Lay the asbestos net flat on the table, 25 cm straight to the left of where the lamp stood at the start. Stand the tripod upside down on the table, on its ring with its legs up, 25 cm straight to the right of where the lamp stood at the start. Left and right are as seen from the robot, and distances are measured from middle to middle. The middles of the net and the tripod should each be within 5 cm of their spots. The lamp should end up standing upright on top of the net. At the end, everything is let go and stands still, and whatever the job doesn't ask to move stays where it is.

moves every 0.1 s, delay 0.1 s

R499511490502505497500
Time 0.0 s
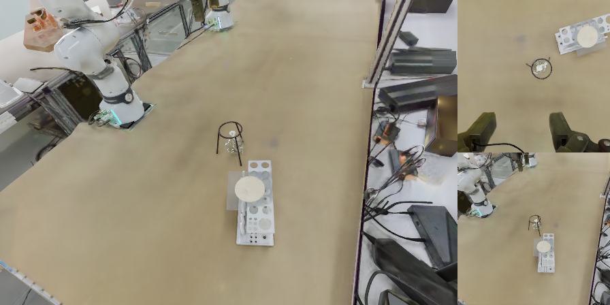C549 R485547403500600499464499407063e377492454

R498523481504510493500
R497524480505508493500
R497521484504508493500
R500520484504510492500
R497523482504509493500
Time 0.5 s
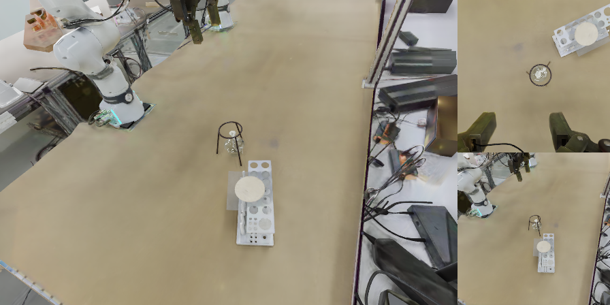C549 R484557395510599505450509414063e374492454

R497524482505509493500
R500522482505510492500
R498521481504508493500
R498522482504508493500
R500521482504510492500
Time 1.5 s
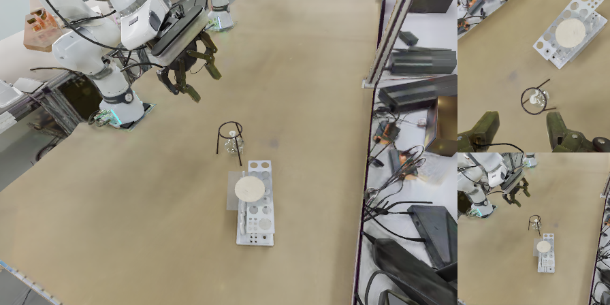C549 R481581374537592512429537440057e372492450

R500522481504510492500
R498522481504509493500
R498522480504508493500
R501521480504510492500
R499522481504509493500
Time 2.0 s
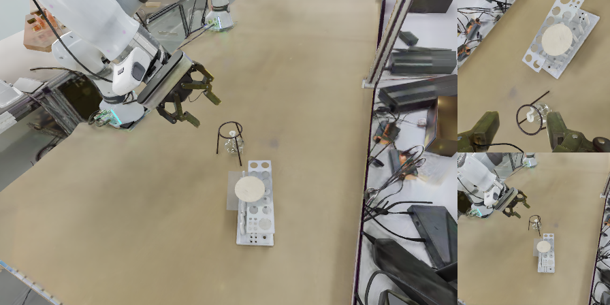C549 R480592364551585511425550457057e376493447

R498523481504509493500
R501520479504510492500
R499521479503508493500
R499523481504508494500
R501521479504510492500
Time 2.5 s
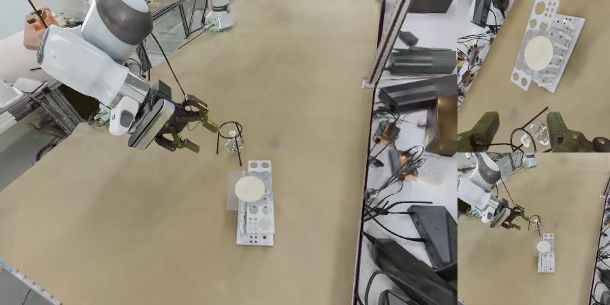C549 R478605354562578508426562474057e384496440

R498520479503509493500
R498522479504509493495
R501518481504509493495
R499520481503508493500
R500511489502505496500
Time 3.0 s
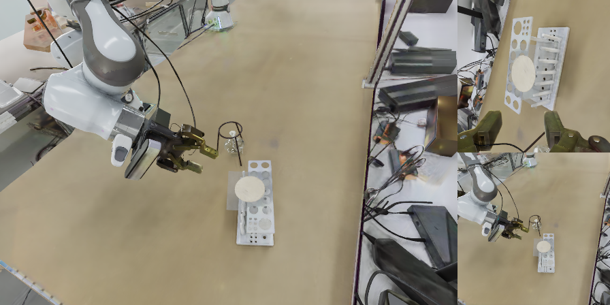C549 R477616343572569501431572492052e391500433

R502506491502504497500
R502506491502504497500
R500511490502504497500
R500509492501503497500
R501505494500503497500
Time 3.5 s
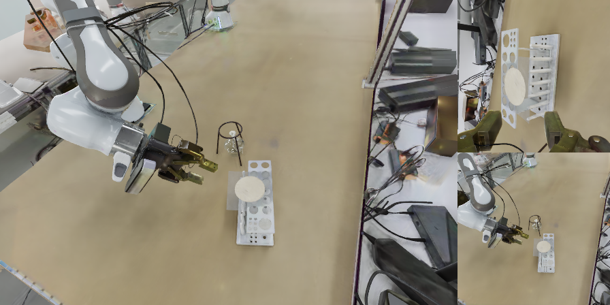C549 R477622338576565498435576500052e395503429

R501504495501502498500
R500506495501502498500
R500505494501502498500
R500505495501502498500
R501502497
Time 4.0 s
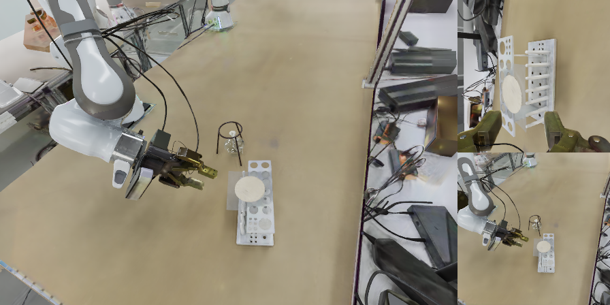C549 R476625336578562496438578504052e397505426

R502500498
hold
hold
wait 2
R508506498500501499494
R517512497500501499494
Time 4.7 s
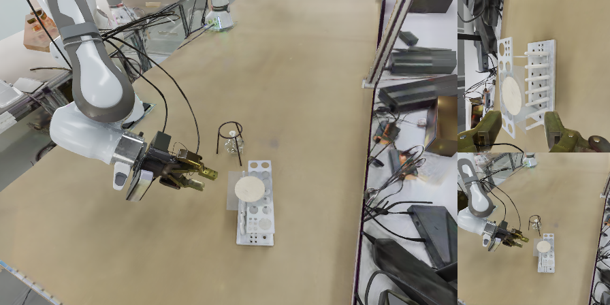C549 R477625335579562495439579505051e398506425

R523518497499500500491
R523517495499500501495
R520512496500501500489
R517511496500501500492
R512507498500500500484
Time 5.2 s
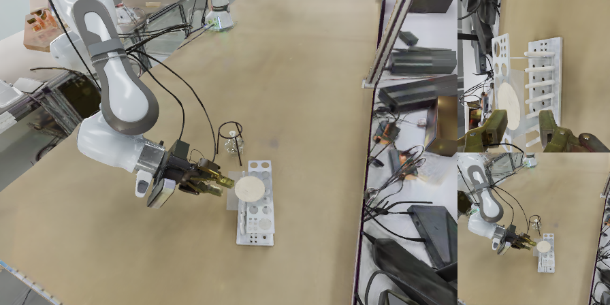C549 R487633334579561495439579506036e405512422

R510504498499500500490
R505500499500500500482
R501500500500500500489
R500498500500500500483
R500496500500500500488
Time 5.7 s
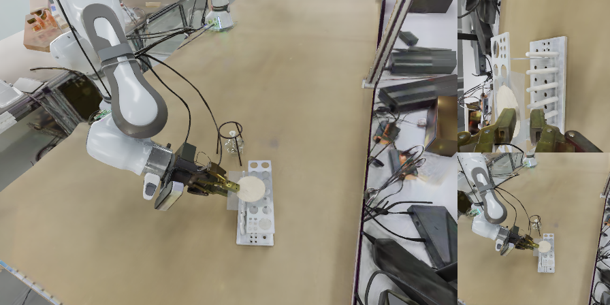C549 R491634333579561495439579505015e407514421

R500491500500500500488
R500487501500500501490
R501483501500500501491
R503479501500500501492
R507476501500500501493
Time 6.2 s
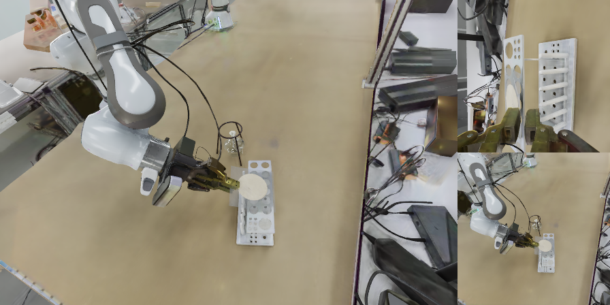C549 R492626333579560495440580505006e405511423

R510473501500500501494
R511468500
R508465500
R502479500
R499495501
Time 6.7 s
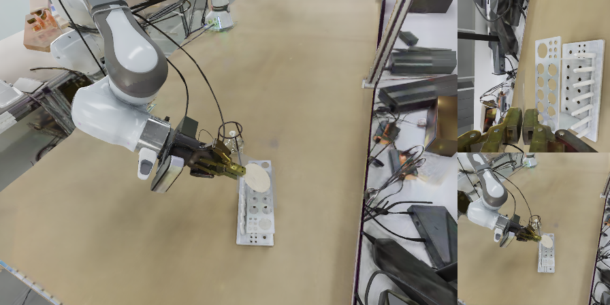C549 R497610333579560495440580505002e402507427

R498506501
hold
R501497499
hold
hold
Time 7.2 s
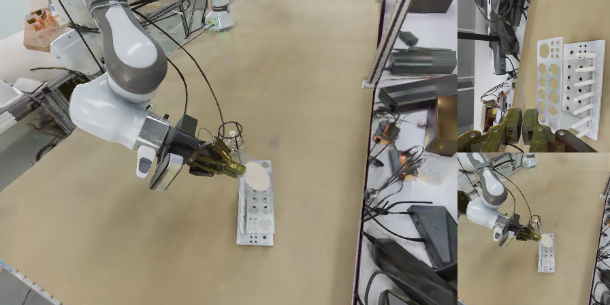C549 R497612333579561495439579505002e401506428

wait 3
R507500513501499500498e499498504
R526502547502496500498e498493513
R547503593504492501498e495487525
R553504632503489503498e491483535
R542503654502486504498e486481541
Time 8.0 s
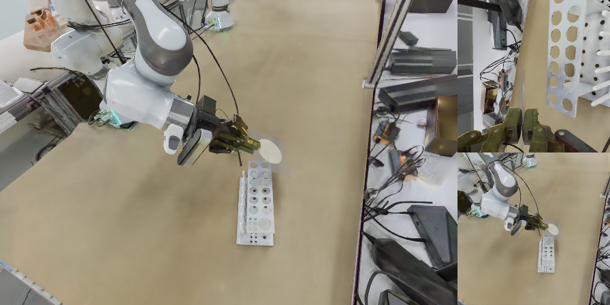C549 R511613361579562505438579503002e400503435

R520504660500485505498e480481542
R498505650497485506498e476484540
R482506625494486507498e474487534
R476505591494489505498e477491525
R482503549496494503498e486495513
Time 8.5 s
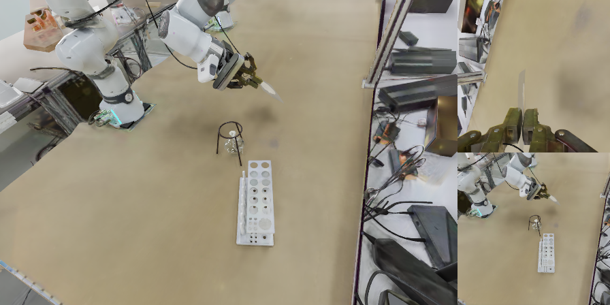C549 R515616442566571523432570479002e391495455

R493502513e495499504
R501500498
R502500498
hold
hold
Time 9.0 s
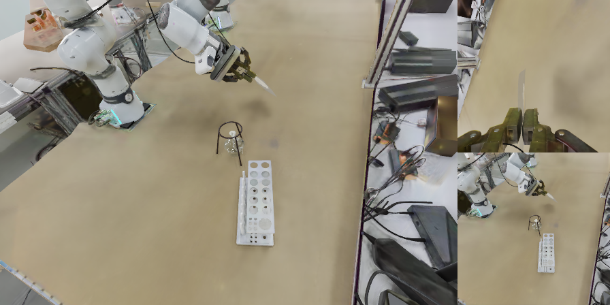C549 R513616446565572523432569477002e389494457

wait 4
R500514500
R500528500
R501537499
R503534499500499499498
R503519499
R501519499
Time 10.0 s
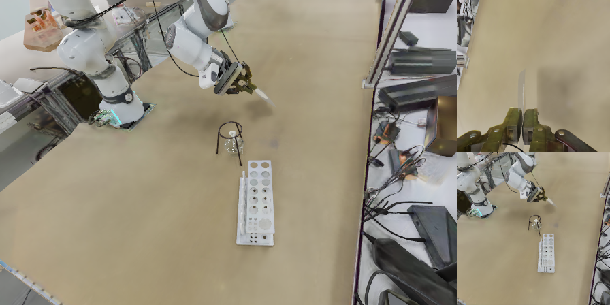C549 R513632446565572525432569476002e400498455

R500523499
R495527499499500500514
R494522496
R493514497500501499505
R491516497
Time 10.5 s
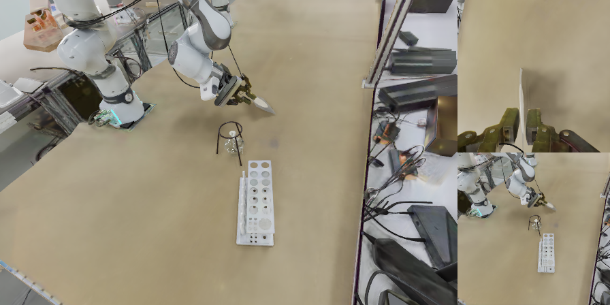C549 R511642445565572524432569476012e406502453

R492518497
R495516497
R494514498500500500507
R493513497500500500507
R487507495500500499505
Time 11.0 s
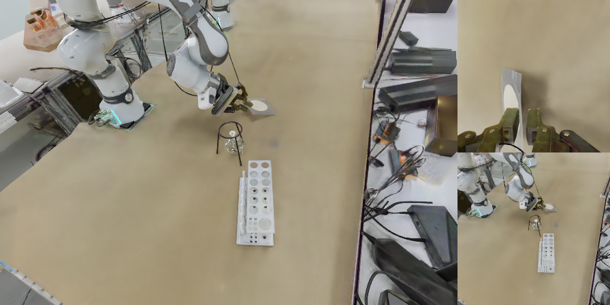C549 R507651444565572524432569476016e409504452

R482501493
R480493493
R483487495
R492469499500500500508
R500454501500500501508
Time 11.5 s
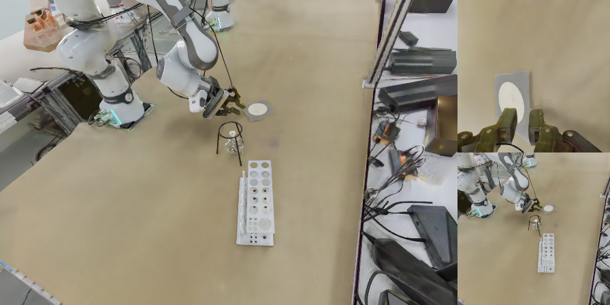C549 R500648441566571524433570476016e404501451

R504442503499496501511
R502444505500492501505
R501447503501489501507
R503446502501486501500
R503451503501487501506
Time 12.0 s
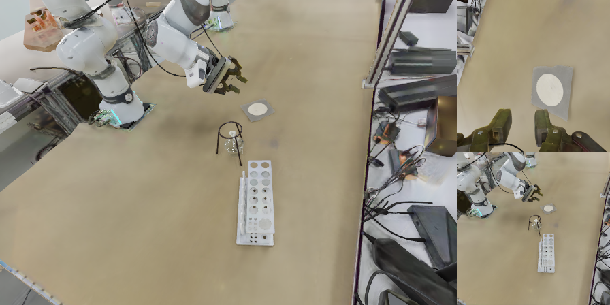C549 R503619442562571532437570467030e384493456

R502457502500489501500
R501478501500494501500
R499495500
R498505500
hold
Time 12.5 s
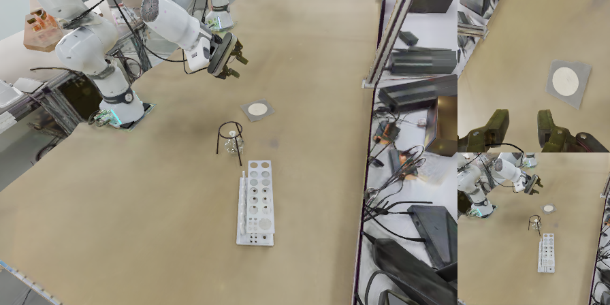C549 R503605443557572540441569459035e375492457

R501498500
hold
hold
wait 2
R499501497501501501500e500500500
R496504491504505503500e502500499
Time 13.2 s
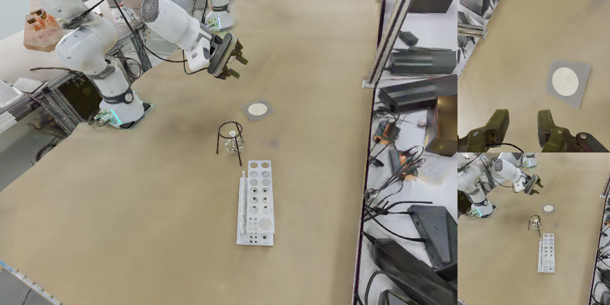C549 R504605443557572540440570460035e375492457

R492509482509509505500e505501497
R487513475514513507500e508501495
R485515468518516508500e510502493
R482514465520519509500e510502491
R479513462523522509500e510502488
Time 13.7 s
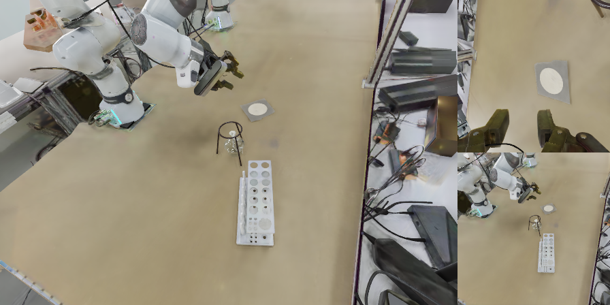C549 R496612428559568543425566499035e378492453

R477511461526523509500e509503485
R474510460529524508500e508504482
R474506460530525506500e506504480
R474502461529524504500e502504479
R473498463529523503500e499504479
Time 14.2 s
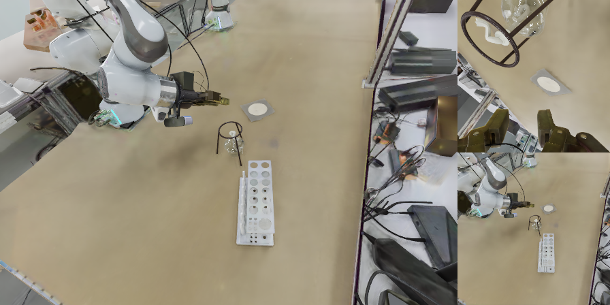C549 R483616409571555545431542559035e381494445

R473495464529521501500e496505477
R475492465528520499500e492505477
R477491468525518498500e489505478
R480490471523516498500e488504481
R481490476519513497500e489504485
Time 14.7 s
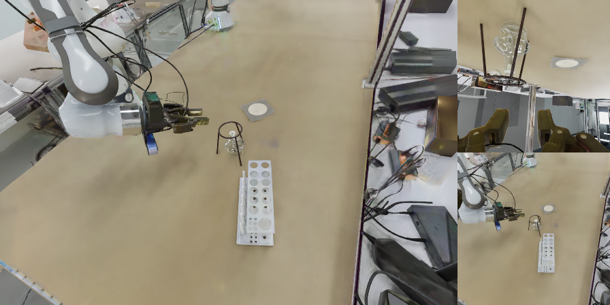C549 R469612389588532535463499593035e378496435

R486492484513508497500e492503489
R495495493507504498500e497502494
R500497498e499501498
hold
hold
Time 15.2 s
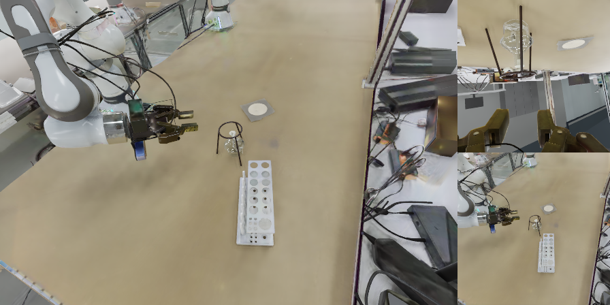C549 R465610384592525531471489595035e375497432

hold
hold
R504513502
R508526503
R512536503
R512535501
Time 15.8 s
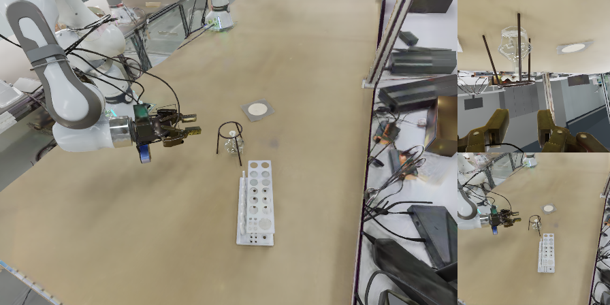C549 R466617386592525532470488595035e376499427

R509524500
R509524501
R510528502500499501500
R509527502
R510522501500500500495
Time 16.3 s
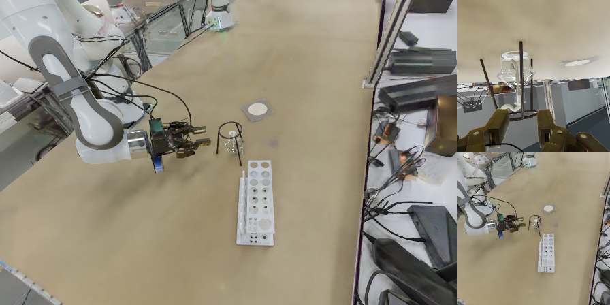C549 R472633388591525533469488594035e379508413

R511518501499500500495
R514516505499500500492
R516512504
R514506503500500500493
R514504504
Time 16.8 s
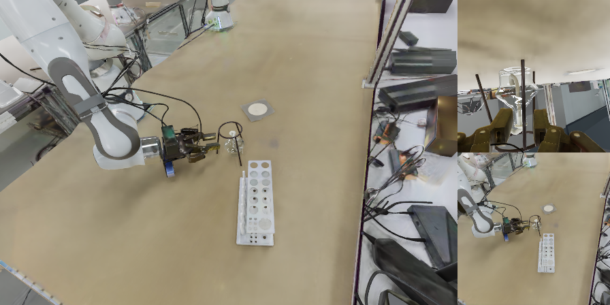C549 R477639389591525532469488595025e382513407

R509504502500500501475
R503503500500501501478
R499500498500501500480
R499500499500500500487
R500500500499500500494
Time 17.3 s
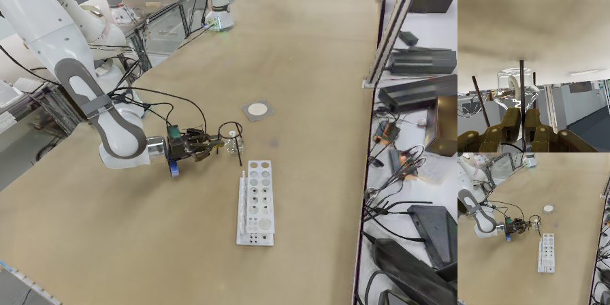C549 R480640390591525532470488595006e384514407

R500500500499500500495
R500500500500500500495
R500500500500500500495
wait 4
R500487500
R500474500
R500458500
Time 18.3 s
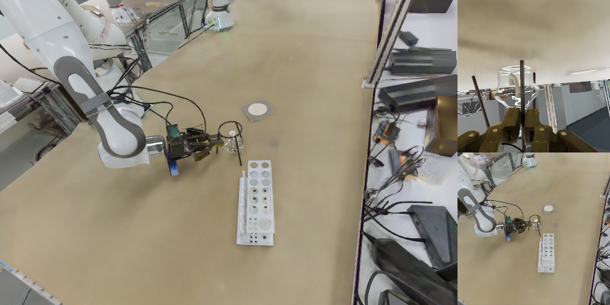C549 R480638390591525532470489595005e383512409

R500454502
R499454502
R498455501
R498460501
R499464501
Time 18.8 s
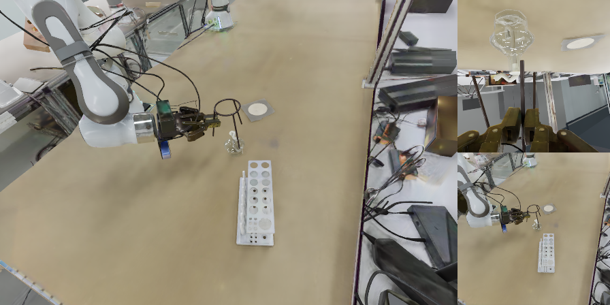C549 R481614389591525532470489595005e380500427

R499482502
R499496501
R499504501
hold
hold
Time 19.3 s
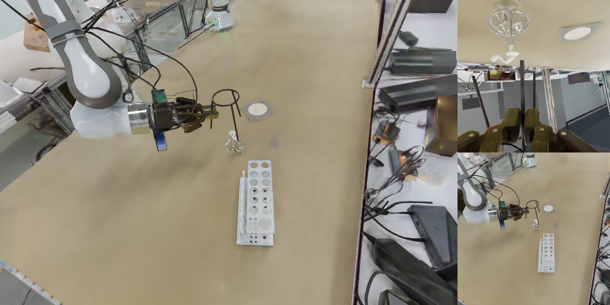C549 R480608390591525532470488595005e379497434

hold
hold
hold
hold
hold
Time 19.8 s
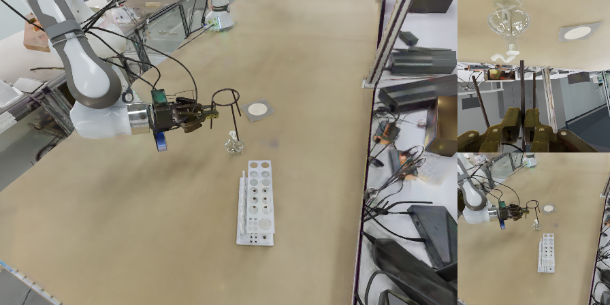C549 R480607390591525532470488595005e379497434

R499498498493498497495
R499496497485496495495
R498495494483495494495
R498496492483495494495
R497497487483495494495
R496497485483495494495
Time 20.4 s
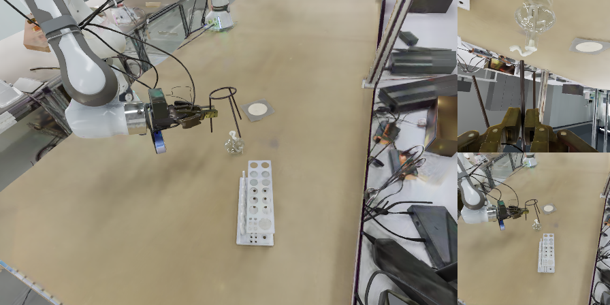C549 R479605386591526533462521590005e378497433

R495497483484495494495
R495498482484495494495
R495500480483495494495
R495500479483495494495
R495500477483495494495
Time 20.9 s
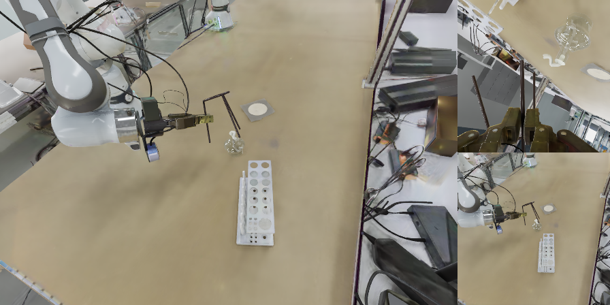C549 R477604376591527533458552574005e377498429

R494500477484494494495
R495501476484494494495
R495502476483495493495
R494503476483495493495
R494504477484495494495
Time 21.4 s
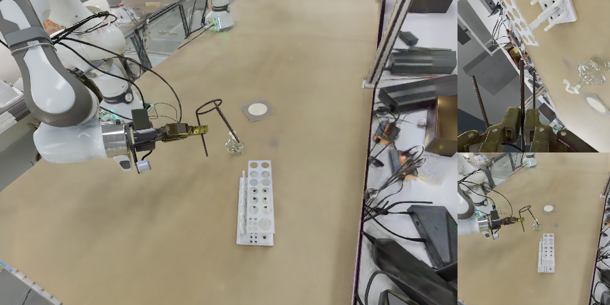C549 R474604365591527533459575551005e376502422

R495504476484495494495
R495504477483494494495
R494506478483494494495
R495506478483495494495
R496509480484495494495
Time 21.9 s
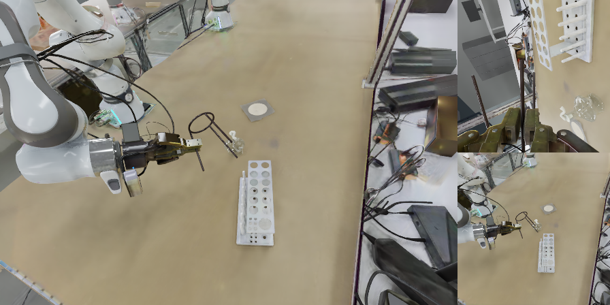C549 R470606352590528533465591520005e375506414

R496510480484495494495
R496510480483494494495
R495509481483494494495
R496508484484495494495
R497509484484495494495
